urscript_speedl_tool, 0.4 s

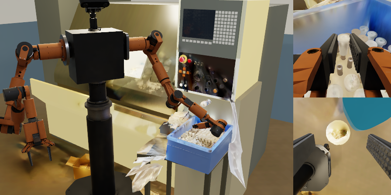R -469 710 1094, 15 97 -20, -89 4 -45, 72. L 336 855 1766, -32 47 82, 93 -2 38, 18. Base. Camera 992, 0 34 94, 100 0 0

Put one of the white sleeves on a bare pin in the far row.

speedl(in_tool([0.000, 0.000, 0.000, 0.00, 0.00, 0.00]), a=5) # right
rq_move(1) # right
speedl(in_tool([0.006, 0.000, -0.002, 0.02, -0.02, 0.03]), a=5) # left
rq_move(138) # left
set_base([0.000, 0.000, 0.000])
